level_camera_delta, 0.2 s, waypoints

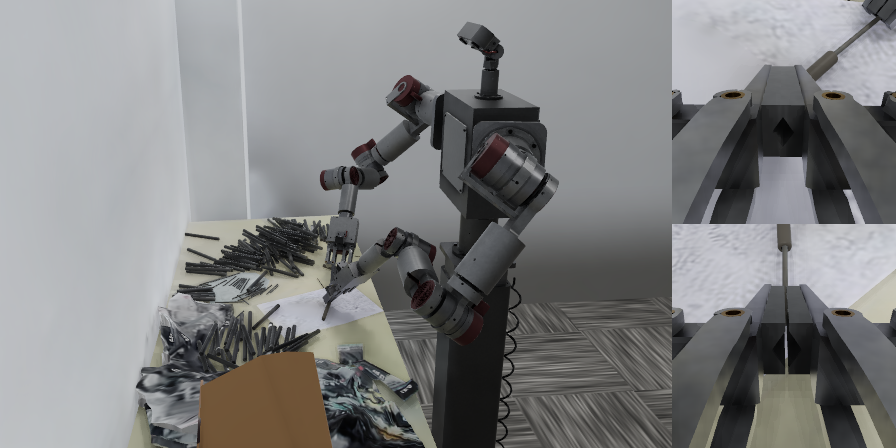R -2 834 1800, -14 70 -70, -98 -1 19, 1. L -18 828 1693, -43 70 57, 80 1 60, 0. Camera 856, 0 34 94, 100 0 0

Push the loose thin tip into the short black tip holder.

R498500490500500499499 L500502499499500499500
